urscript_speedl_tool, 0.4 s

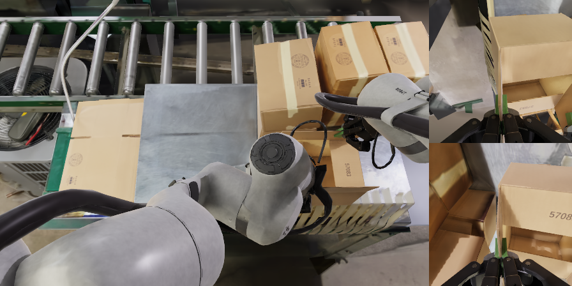R 330 763 409, -32 92 21, 0 23 -97, 3. L 223 763 255, 39 91 13, -1 -14 99, 3. Camera 958, 0 89 45, 100 0 0

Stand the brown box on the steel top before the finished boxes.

speedl(in_tool([0.112, 0.005, -0.038, 0.14, 0.00, -0.04]), a=5) # right
rq_move(254) # right
speedl(in_tool([-0.108, 0.002, 0.048, -0.01, 0.00, 0.01]), a=5) # left
rq_move(255) # left
